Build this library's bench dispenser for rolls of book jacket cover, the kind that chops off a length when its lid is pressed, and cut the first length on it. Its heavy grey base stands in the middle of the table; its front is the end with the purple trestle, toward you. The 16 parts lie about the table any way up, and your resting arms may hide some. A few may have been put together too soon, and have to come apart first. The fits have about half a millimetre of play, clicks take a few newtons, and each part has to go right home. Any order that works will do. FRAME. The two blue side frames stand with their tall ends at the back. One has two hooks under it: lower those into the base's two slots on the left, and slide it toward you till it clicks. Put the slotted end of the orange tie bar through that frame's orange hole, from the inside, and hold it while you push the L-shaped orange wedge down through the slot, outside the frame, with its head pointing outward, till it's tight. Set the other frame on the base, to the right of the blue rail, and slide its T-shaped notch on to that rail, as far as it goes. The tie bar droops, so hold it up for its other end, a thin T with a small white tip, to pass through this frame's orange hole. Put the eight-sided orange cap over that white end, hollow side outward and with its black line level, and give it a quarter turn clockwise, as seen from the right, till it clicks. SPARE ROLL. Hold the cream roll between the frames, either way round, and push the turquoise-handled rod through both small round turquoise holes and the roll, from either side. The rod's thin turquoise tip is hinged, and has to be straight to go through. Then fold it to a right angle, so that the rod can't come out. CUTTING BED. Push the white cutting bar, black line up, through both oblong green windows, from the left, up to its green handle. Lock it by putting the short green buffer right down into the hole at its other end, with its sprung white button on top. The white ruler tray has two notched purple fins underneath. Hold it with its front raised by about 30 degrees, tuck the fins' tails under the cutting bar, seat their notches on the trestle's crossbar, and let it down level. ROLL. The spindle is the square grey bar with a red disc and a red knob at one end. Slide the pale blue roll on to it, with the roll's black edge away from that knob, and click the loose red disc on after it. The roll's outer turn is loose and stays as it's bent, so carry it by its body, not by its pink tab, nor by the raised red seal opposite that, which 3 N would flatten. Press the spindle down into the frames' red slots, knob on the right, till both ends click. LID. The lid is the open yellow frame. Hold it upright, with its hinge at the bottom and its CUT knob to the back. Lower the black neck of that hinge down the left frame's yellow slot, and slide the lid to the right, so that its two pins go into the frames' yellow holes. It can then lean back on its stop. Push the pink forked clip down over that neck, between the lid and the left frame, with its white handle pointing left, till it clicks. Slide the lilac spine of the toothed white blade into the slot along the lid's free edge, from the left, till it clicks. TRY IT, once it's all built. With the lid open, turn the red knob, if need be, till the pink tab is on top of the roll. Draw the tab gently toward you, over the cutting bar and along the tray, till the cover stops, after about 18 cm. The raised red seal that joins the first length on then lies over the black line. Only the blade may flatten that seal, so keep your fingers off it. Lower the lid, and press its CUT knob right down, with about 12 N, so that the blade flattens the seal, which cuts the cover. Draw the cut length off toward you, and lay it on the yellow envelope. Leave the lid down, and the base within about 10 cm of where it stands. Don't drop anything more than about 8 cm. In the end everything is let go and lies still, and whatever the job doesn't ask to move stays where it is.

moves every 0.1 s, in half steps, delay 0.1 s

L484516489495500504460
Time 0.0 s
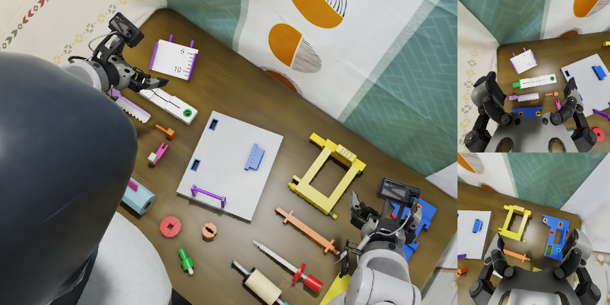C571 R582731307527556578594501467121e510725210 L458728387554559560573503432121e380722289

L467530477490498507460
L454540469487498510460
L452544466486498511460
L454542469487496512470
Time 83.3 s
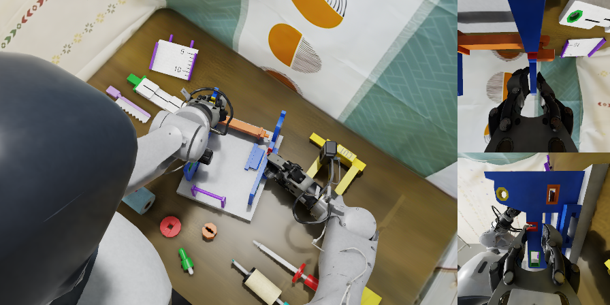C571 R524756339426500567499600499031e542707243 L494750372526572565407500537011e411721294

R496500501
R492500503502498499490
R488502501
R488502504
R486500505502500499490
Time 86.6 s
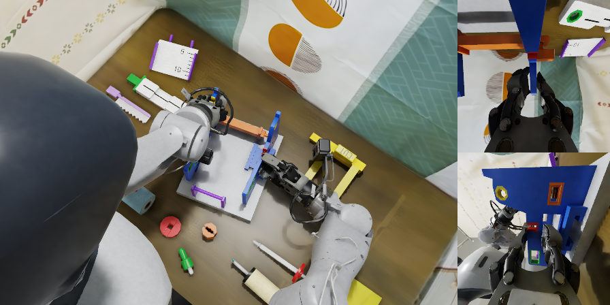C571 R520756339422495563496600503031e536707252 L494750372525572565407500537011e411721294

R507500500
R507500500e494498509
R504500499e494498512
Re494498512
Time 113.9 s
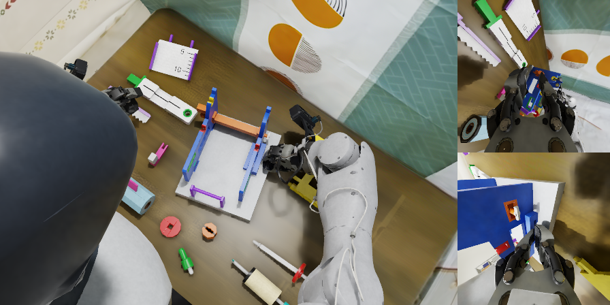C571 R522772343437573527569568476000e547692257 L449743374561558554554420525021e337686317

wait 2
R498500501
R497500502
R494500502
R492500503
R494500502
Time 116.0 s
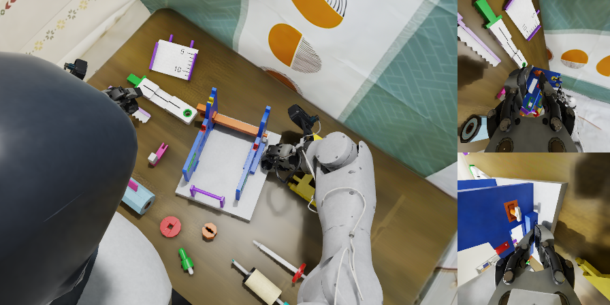C571 R522772344437573527569568476000e547692256 L449743372561559553554420528032e337687317

R544492485504502495505 L527470459473492488518
R560486483506506488505 L531468449469490489500
R561468484513508478505 L537470442464494489500
R556456485518510471505 L539472443464496489500
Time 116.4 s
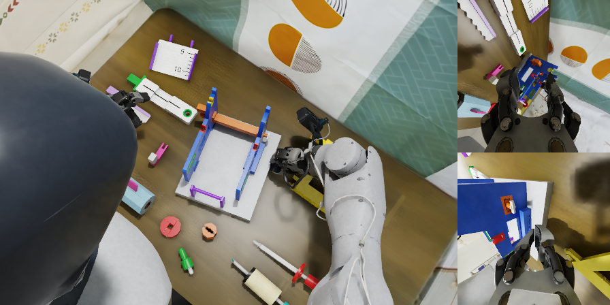C571 R530770341445577533574563477000e552690249 L455739361563567540547427549050e340691314

R551450484520510470505 L538478444467500493500
R551452484517512470505 L540484440465506494500
R535468486511508482505 L526488468479504496500
R533468487511506482500e512492453 L526494468484508499500e516500531
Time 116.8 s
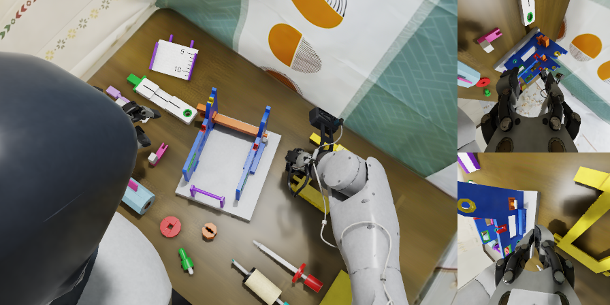C571 R538761339462580545583551479000e559685236 L462736351566572524545438564050e345698314

R544462489515510474500 L532504446475514504500e521498544
R531468491514508482500 L524502462482512503500
R532470489511508482500 L525504463485514504500
R542462489513510475500 L530512447482520509500e537506545
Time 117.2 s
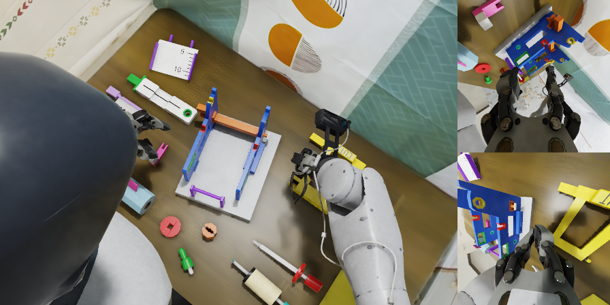C571 R544755338478581555589540478000e562683227 L467737341565576506554449567050e349699320

R533466490513506480500 L529508458486516505500e527492549
R536464491513508480500 L525512463493520510500
R544456489517512472500 L530518450491526514500
R533466490513508480500 L528508461493518508500e543498543
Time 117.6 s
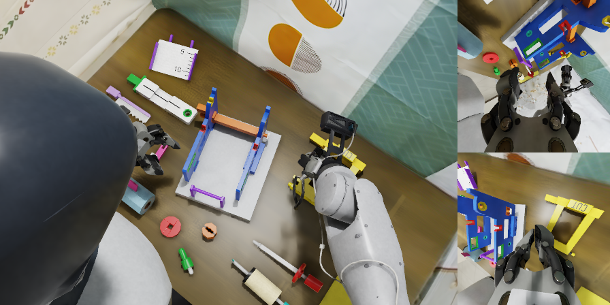C571 R551747337495576564593526476000e563680221 L472740330558581489568460562050e357700328

R532468489511506482500 L527512462497520512500e549490551
R544458489517510472500 L525524453500528520500
R532470489511508482500 L526512465501520512500
R529472485510508483500 L525516463504518512500e560490543
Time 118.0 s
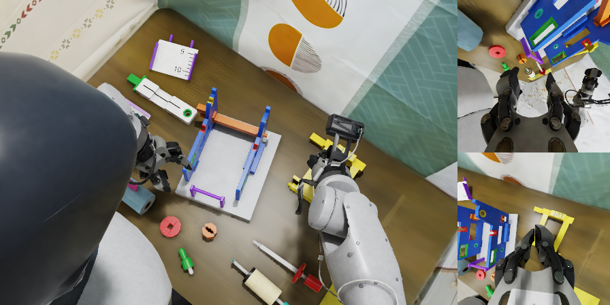C571 R556741336508570571595516474000e563677215 L477743322548586480579468552050e370701336

R542460486517510472500 L526528455506524521500e583484553
R529472488511506482500 L519520468506520515500
R520484487506506488500 L523522470511518514500
R528476491510508483500 L524536459514522522500e594484532
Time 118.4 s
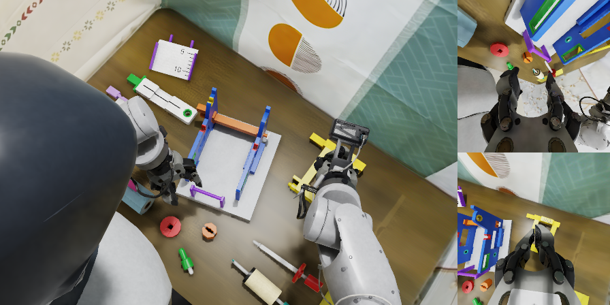C571 R562734334521561576595505469000e563676211 L481749315533592479589477539050e383699342

R520484493506504488500 L522520463508516514500e571472534
R510496493 L516526475514514515500
R506500495 L520540467517518520500
R508500497 L519528466511514514500e580474512
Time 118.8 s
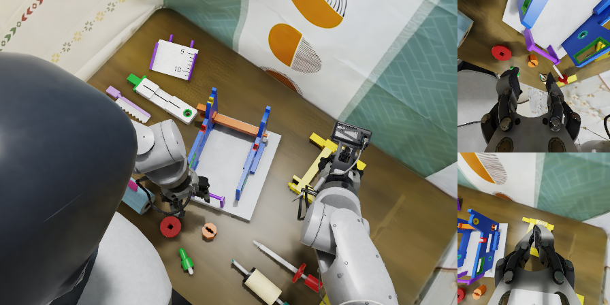C571 R563732334525558578595501468000e563675209 L486755307518597484596486526050e399696346

R508500497 L516524475510510513500e572464516
R508500497 L514528485515510514500
R506500498 L513528478514510512500
R504500499 L511524482511508512500e562472499
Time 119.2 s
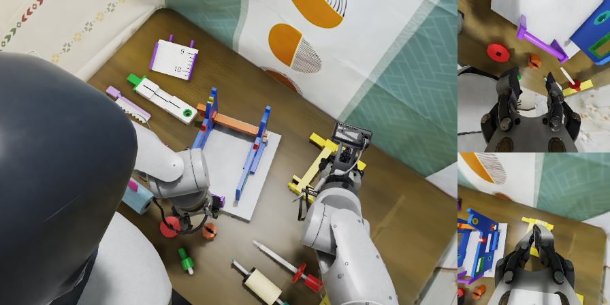C571 R564732333526558577595501468000e563675209 L488759303510599490598492519050e412693346

L507514490508504507500e547462509
L507510500508504504500
L505512496506504505500
L506512491506504505500e537470499
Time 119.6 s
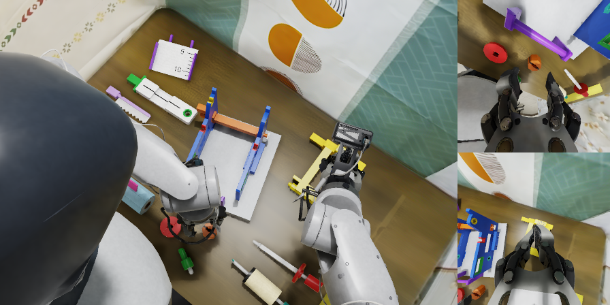C571 R564732333526558577595501468000e563675209 L490763300504600495599496515050e422688346

L504510492505504504500e541460504
L504510499508504504500
L504510499506502505500
L504508495e532470496
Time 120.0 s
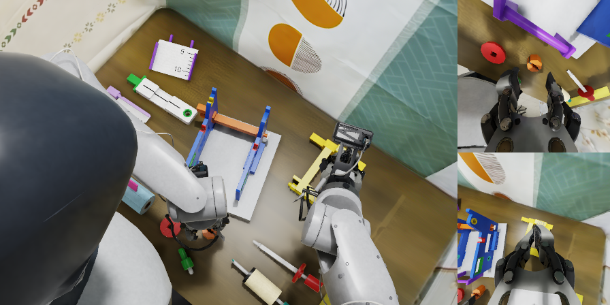C571 R564732333526558577595501468000e563675209 L491765298501600499599499513050e428683345

L504504499e524470502
L502500509
hold
hold
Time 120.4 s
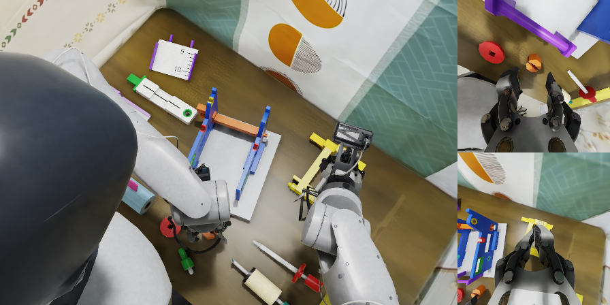C571 R564732333526558577595501468000e563675209 L491766298501600499599499513050e431681345

hold
L501518502501500502500
L501530504
L498528501
L498522501e512492496
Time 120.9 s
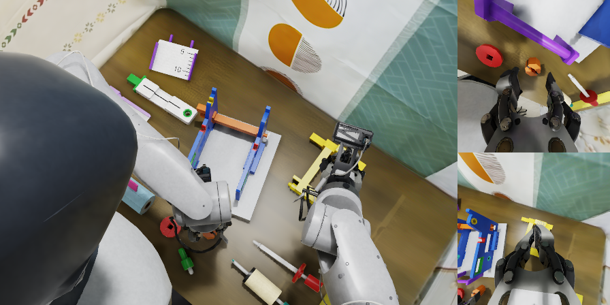C571 R564732333526558577595501468000e563675209 L491769299500600500599500513050e431681344

L499522498e515488496
L502518506
L502516503
L501516502
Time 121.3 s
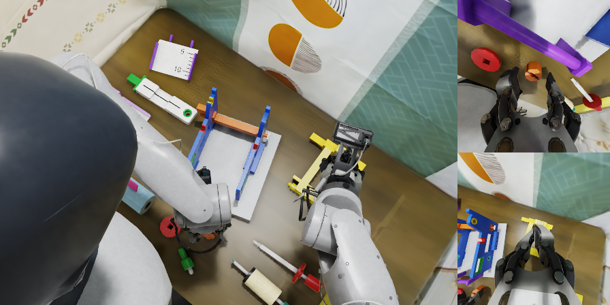C571 R564732333526558577595501468000e563675209 L491773299500600500599500513050e433681343

L499516498
L499516498
L499512498e510494497
L499506498500500500460e509490498
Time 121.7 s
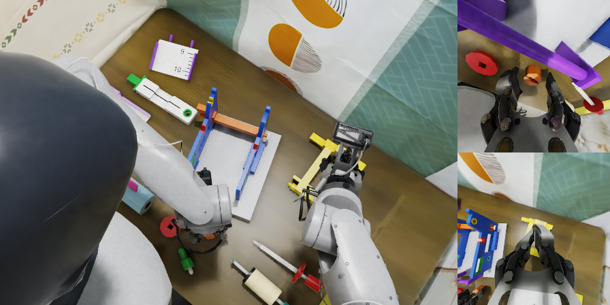C571 R564732333526558577595501468000e563675209 L491776298500600499599500513050e433682343

L502500503503500500460
L501500502503500500463
L500500500502500499465
L500500500500500500465
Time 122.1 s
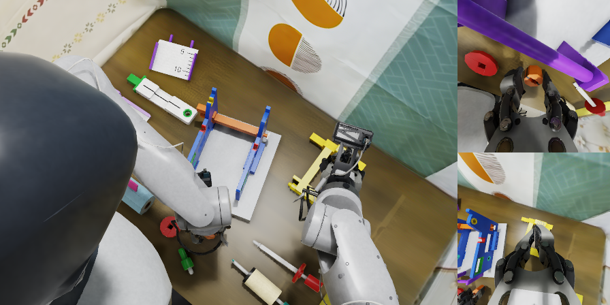C571 R564732333526558577595501468000e563675209 L491776298500600501599500513035e434681343

L500500500500500500465
hold
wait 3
R488498504504492499540 L500486500
R476498508509484498540 L500470500
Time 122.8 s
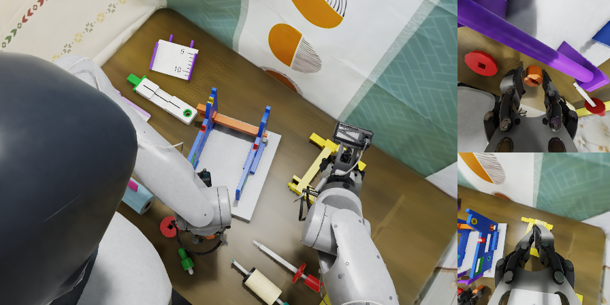C571 R563731334524557579596501470013e563675209 L491775298500600501599500513035e433680343

R469502506512480499538 L510446507498502494490
R465502507512476499519 L520434513496502488490
R472504503509480498508 L518442514497500490490
R478502504509484498500 L523446517498500484490
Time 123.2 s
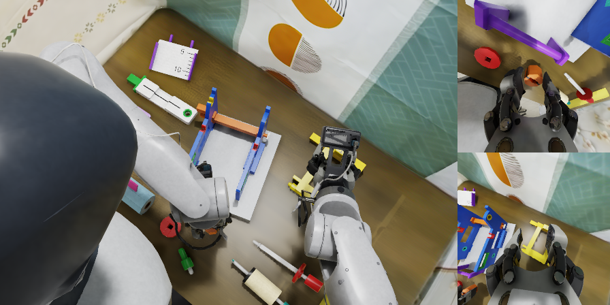C571 R557731336511549586599501486050e563675207 L493765300505600499599495512035e431675347

R474502505510482497500 L531444527496502478490
R472502506510480497500 L534440535496502475490
R481506502506488501500 L523460523498500484490
R482504503507488500500 L520462523498502484490
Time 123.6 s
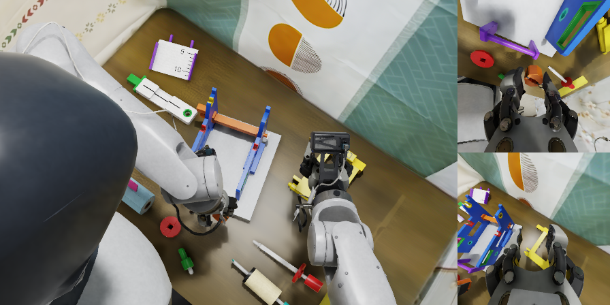C571 R552730338501543590600500498051e562676206 L499754306520598498597481512035e424670353

R472500506509482498500 L526452531499504478490
R470502507510480500500 L530442543501504474490e461470525
R481502504507488500500 L518464524501502484490e478476514
R481504504506486498500 L515466529502504483490
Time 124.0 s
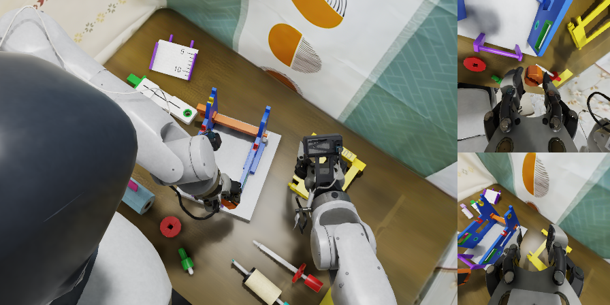C571 R547730339491537593599499510051e562676207 L504746312534594497594467509035e418666356

R469500509512480499500 L518456537503508478490
R469500509512480499500 L521448547503504478490
R466502508512478499500 L517446545505508476490
R464500509512476499500 L512446549508510474490
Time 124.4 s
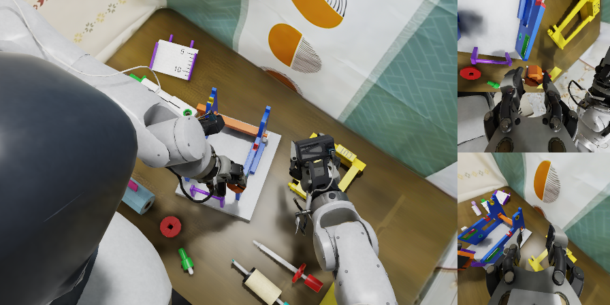C571 R541728340477528593597495526051e562678209 L508736320549587497587451503035e410663359

R469502509510480500500 L507454545509508478490
R468500511512480499500e496522518 L501454544510510480490
R464498512513476498500 L496450548513514478490
R470498510512480499500 L494460545512510483490
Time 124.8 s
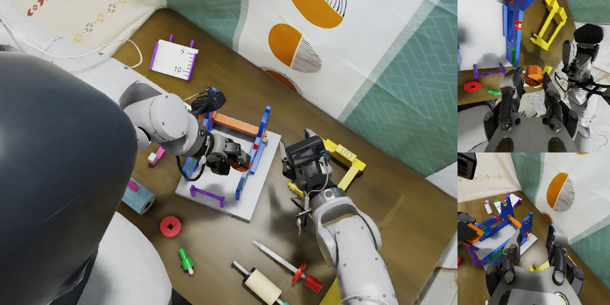C571 R534728342461521590591491541051e562681213 L509726330563578498577437491035e399659361

R468498511512478499500 L484466545516512485490
R460496513516472498500 L477462550521518482490
R471498512512482499500 L480476540514510489490
R468498511510482500500 L473488538517510492490
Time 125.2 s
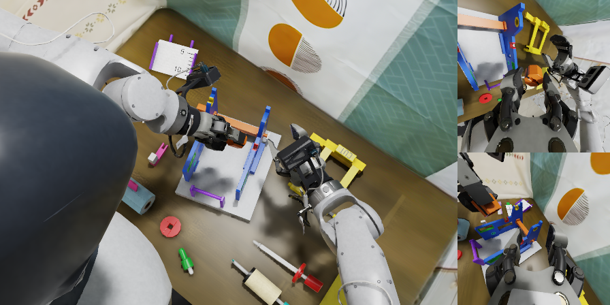C571 R528728344448514584583485554051e561685219 L506719339571571502569432477035e387654362

R456494511516472498500 L463488543526518491490
R452494516519468498500 L449502556531518494490
R455496517517468500500 L446514551532516499490e438500487
R470498513510482500500 L462514529518510501490e460508490
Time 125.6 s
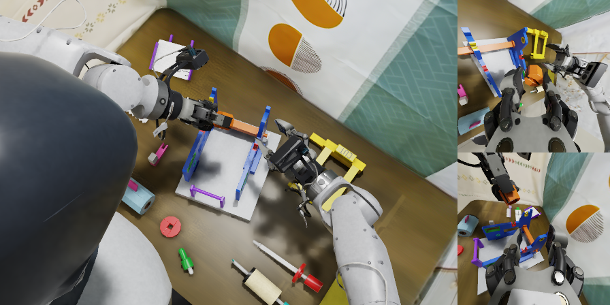C571 R519726346430505572569476569051e559688228 L497719348575566506561436452035e378651360

R467496513510482497500 L468518521513506500490
R456496511516470498500 L468520524518510501490
R452494516519466498500e473518573 L473518518511504504490
R453496518518470497500e472514572 L491504504
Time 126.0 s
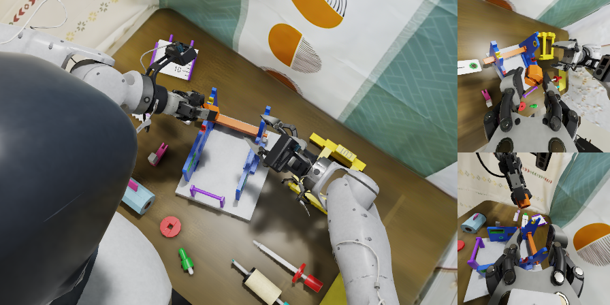C571 R511726347418501557554468578051e557690238 L492722353574566509559442444035e372651359

R469492516510484500500
R473494511507486500500
R474498505509482498500
R473498508509484498500
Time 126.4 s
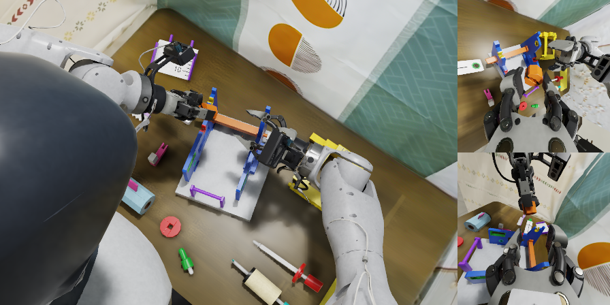C571 R506725349411497546544461581051e552691248 L492722352574566509559442444035e372651358

R477498510507486500500
R484498505504492499500
R486498505504492499500
R484498502507490500500
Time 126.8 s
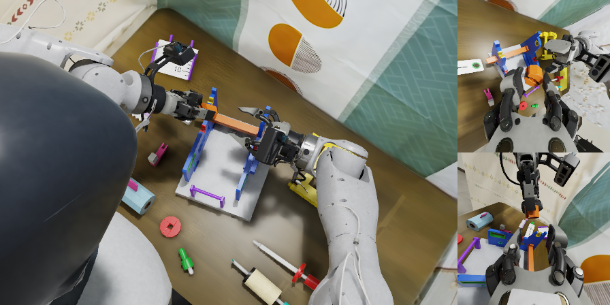C571 R503725349408496539537458583051e549691255 L492722352574566509559442444035e372651358

R482498506506490498500
R481498504504490499500
R488498504503494500500
R492500503
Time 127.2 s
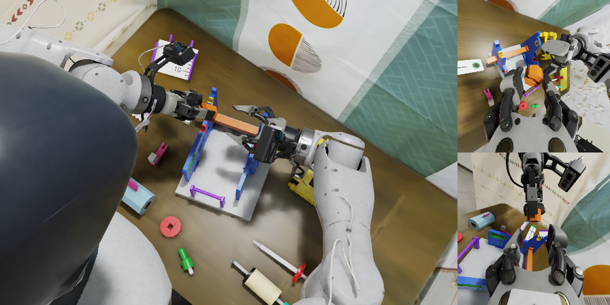C571 R500724350406496534532455583051e547690259 L492722352574566509559442444035e372651358

hold
hold
hold
R481498504503498500500
R469496509506500501500
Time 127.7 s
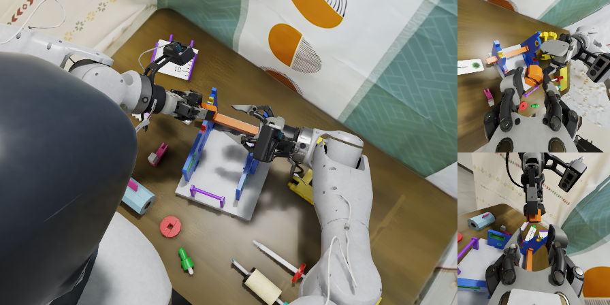C571 R499724351406496533532454583051e546691260 L492722352574566509559442444035e372651358

R470496507
R474496505
R478496507
R478494507
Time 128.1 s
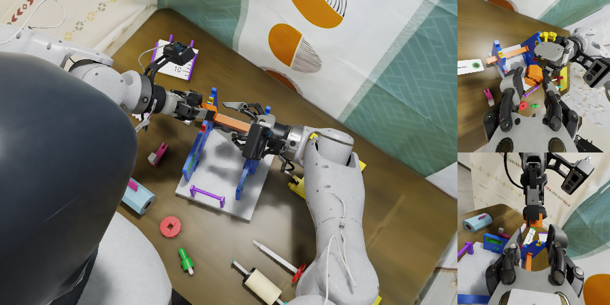C571 R494724352406495534532453582051e545691260 L492722352574566509559442444035e372651358

R481494504
R482496503
R490496503
R490496503
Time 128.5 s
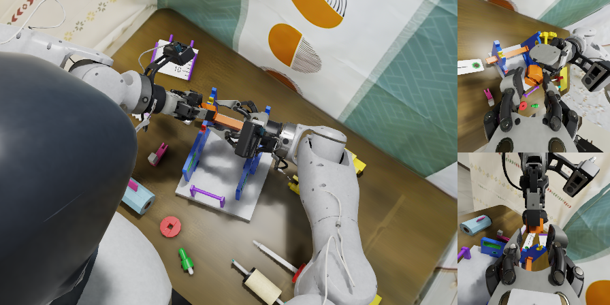C571 R491724353406495533532453582051e545692261 L492722352574566509559442444035e372651358

R486496505
R485496504
R491498502501498502460
R496498501501498502460
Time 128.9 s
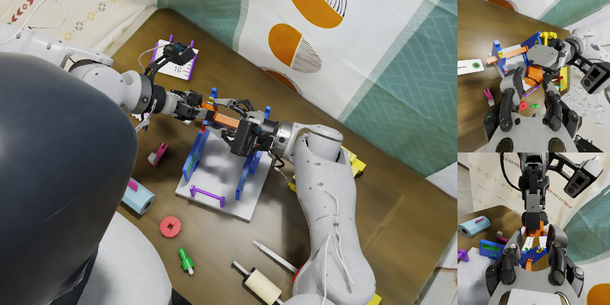C571 R489723354406494533532453582039e544692261 L492722353574566509559442444035e372651358

R498500501500500500462
R500500500500500500465
R500500500500500500465
R500500500500500500465
